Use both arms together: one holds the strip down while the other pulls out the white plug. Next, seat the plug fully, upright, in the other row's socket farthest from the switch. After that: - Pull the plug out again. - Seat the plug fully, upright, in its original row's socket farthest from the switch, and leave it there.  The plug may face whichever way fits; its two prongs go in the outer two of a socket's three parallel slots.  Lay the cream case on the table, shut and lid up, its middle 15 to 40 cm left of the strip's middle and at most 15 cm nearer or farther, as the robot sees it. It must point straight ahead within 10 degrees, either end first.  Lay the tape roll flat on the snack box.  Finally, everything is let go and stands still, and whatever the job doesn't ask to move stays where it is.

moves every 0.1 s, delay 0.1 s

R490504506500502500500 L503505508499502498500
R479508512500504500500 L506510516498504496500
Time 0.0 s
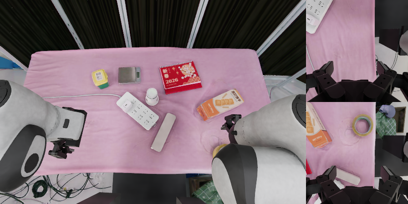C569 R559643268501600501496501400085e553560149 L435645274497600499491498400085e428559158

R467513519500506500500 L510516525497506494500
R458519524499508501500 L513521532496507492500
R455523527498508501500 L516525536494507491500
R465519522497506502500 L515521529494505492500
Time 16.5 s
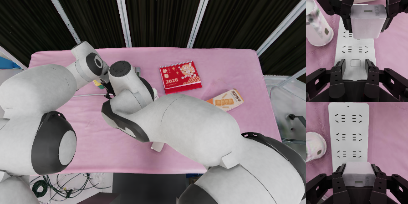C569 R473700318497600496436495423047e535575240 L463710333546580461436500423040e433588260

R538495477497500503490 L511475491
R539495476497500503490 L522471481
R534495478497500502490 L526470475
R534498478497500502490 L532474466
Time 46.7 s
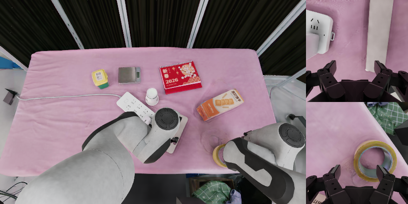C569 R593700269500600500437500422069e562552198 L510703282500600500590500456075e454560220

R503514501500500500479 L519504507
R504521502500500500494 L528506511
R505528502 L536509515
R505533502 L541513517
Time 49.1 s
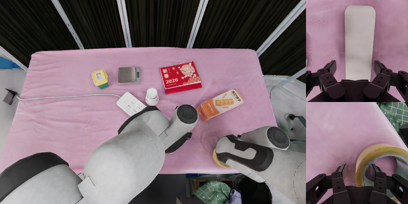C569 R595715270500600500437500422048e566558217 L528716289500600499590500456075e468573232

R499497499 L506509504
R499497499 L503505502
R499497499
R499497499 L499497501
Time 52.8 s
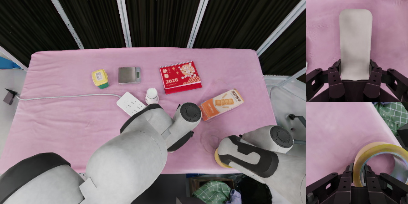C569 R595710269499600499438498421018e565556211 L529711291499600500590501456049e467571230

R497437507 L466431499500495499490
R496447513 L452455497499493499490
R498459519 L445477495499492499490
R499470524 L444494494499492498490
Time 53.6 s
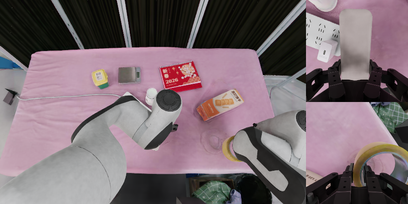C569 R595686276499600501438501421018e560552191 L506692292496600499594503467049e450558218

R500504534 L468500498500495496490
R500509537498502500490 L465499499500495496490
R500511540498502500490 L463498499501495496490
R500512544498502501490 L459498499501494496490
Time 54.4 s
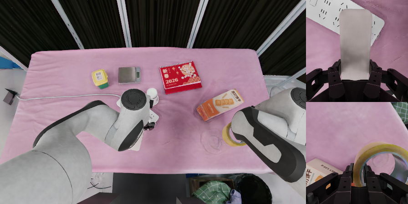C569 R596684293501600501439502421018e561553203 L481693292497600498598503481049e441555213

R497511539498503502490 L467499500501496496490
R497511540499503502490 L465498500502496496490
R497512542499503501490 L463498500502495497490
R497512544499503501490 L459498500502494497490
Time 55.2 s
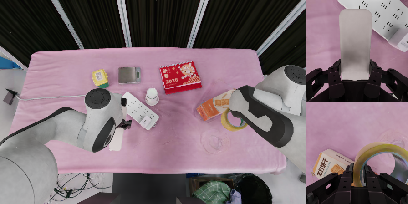C569 R597684309501600501439501421018e563557215 L459693292498600497600502493049e434553210

R497512539 L465500502503497498490
R496514540499502501490 L465507502503497498490
R496514542499503501490 L465513502503498499490
R495514545499503502490 L462519502502497499490
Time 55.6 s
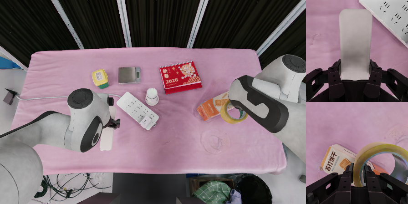C569 R598684318501600501439501421018e564560222 L447695292499600498600501499049e432553210

R495514539499503502490 L470517503
R495519539499503502490 L473527504
R495523538499503501490 L477536506
R495525538499503501490 L479542506
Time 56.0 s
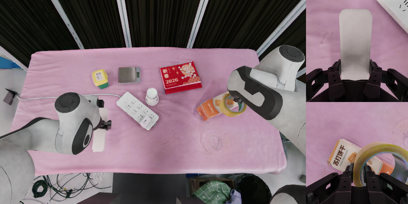C569 R598684325501600500439501421018e564563227 L438698292499600498600501502049e431554212

R495525536499503502490 L481542506
R494527529500502502490 L483538507
R494527522500502502490 L486532508
R494526516 L490527509
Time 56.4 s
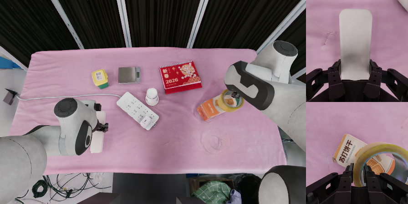C569 R598689332501600499439500421018e565567233 L432709291499600498600501501049e434556221

R494522514 L494520510
R495521514 L497517511
R495521514501502501490 L499516511
R495520514502502501490 L499515511
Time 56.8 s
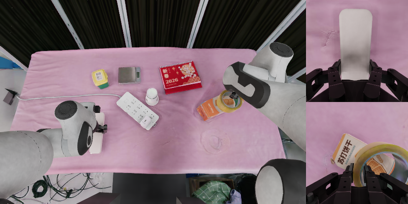C569 R598692332501600498439499421018e565569235 L431713290499600498600501501049e435558225

R495520514502502501490 L499515511
R494520514502502501490 L499515511
R494520513502502501490 L499515511
R494520513502502501490 L499515510
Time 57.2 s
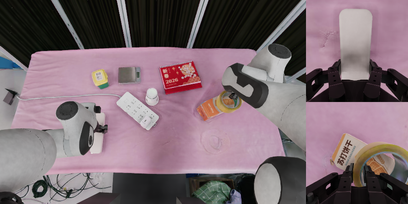C569 R598694332501600498439500421018e566570236 L431714291499600498600501501049e435559227

R494519513501502501490 L499514510
R494518513501502502490 L499514510
R494517513502502502490 L499513510
R495517513502502501490 L499512510
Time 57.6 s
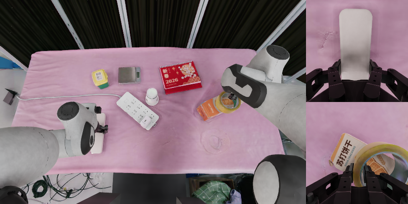C569 R598695332501600498439499421018e566570237 L431716291499600498600501501049e436560228

R495516513502502501490 L499511510
R495515513 L499510510
R495515513 L499509510
R495514513 L499509510
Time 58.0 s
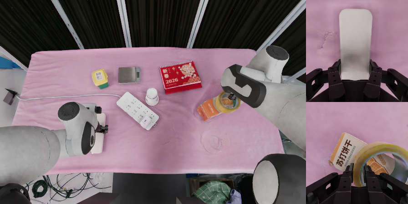C569 R598695332501600498439499421018e566571237 L431716291499600498600501501049e436560229

R495514513 L499509508
R496513511 L499507505
R497510508 L499504503
R498505505 L500502501
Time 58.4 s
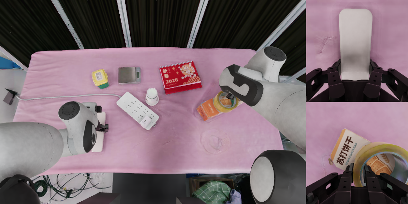C569 R597698334500600500438500422018e566572239 L431718293500600499600500501049e436562232

R499503503 L500502501
R499503501 L500502500
R499503501 L500502500
R499503500 L500502500
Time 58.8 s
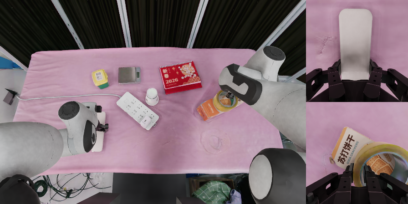C569 R597698335500600500438500422018e566573240 L431718293500600499600500501049e436562232

R499503500500501500530 L500502500500499500526
R499503500500501500530 L500502500500499500526
R499503500500501500530 L500502500500499500526
R500502500500500500521 L500502500500500500518
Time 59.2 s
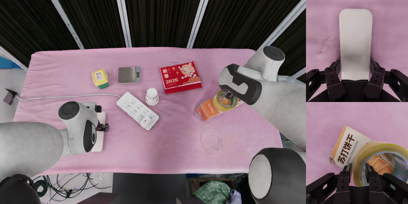C569 R597699335500600500437500422033e566573240 L431718293500600499600500501063e436562232

R501499499500500500508 L500500500500500500505
R503496498 L500498500
R503495498 L500496500
R502495498 L500496499
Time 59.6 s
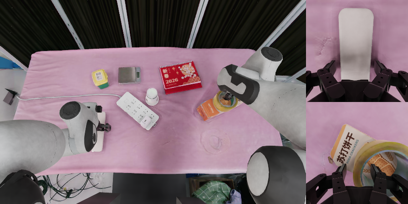C569 R596700336500600500437500422047e566574241 L431719293500600499600500501075e437563233

R501496497 L500496499
R499497497 L500497499
R499497497 L500497499
R499497497 L500497499
R499484497 L500483499
R499470497 L500470499
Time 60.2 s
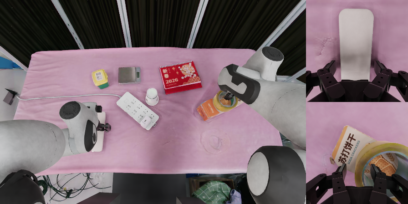C569 R597700336500600500437500423047e566573240 L431719294500600499600500502075e436562232

R499447496 L500447498
R499429496 L502428496
R500430496 L503427493
R500439495 L504434491
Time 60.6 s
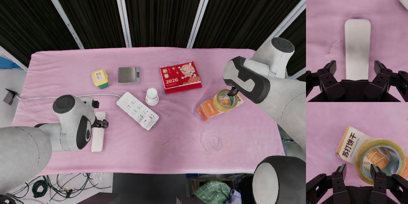C569 R597686336499600501437500423047e565569236 L430707296500600499600500501075e434558223

R501464495 L503458488
R502486495498499498500 L501480486
R502500496497499497500 L500497486
R503506496497499497500 L498504487498499503500
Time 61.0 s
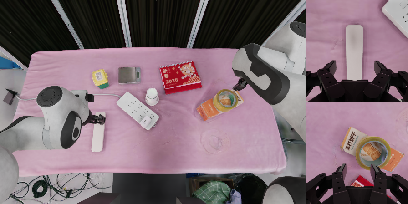C569 R596672336497600502437500423047e564564229 L431692296502600501600498501075e428553208

R503506497497499497500 L498505490498499503500
R504506497497499497500 L498503492499499503500
R504505498498500497500 L499502494
R503505500 L499500496
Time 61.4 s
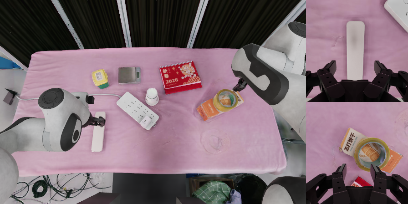C569 R596673335499600500437499422047e564564229 L431694294500600499600500502075e428553208

R502503501 L500499498
R501502502
R501500502 L500498500
R501499502 L500498500
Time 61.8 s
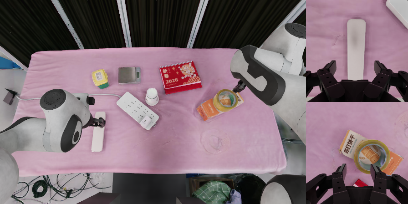C569 R597674335500600499437499422047e564565230 L431694293500600499600500502075e428553208

R501499502 L500498500
R501499502
R501499503
R501499502
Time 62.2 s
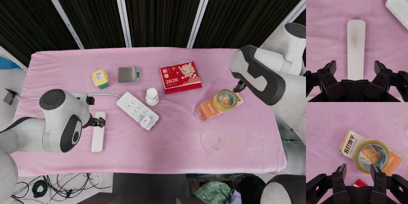C569 R597674335500600499437499422047e564565230 L431693293500600499600500502075e428553207

hold
hold
hold
hold
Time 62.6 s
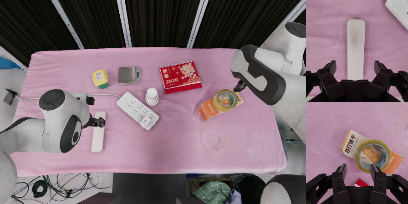C569 R597674335500600500437500422047e564565230 L431693293500600500600500502075e428553207

hold
hold
hold
hold
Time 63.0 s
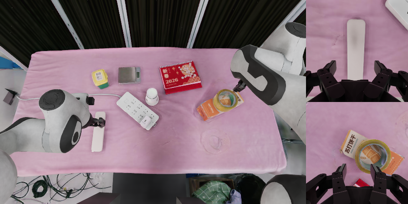C569 R597674335500600500437500422047e564565230 L431693293500600500600500502075e428553207

hold
hold
hold
hold
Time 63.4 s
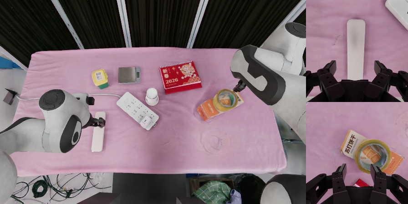C569 R597674335500600500437500422047e564565230 L431693293500600500600500502075e428553207

hold
hold
hold
hold
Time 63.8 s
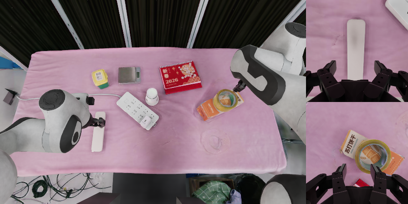C569 R597674335500600500437500422047e564565230 L431693293500600500600500502075e428553207

done
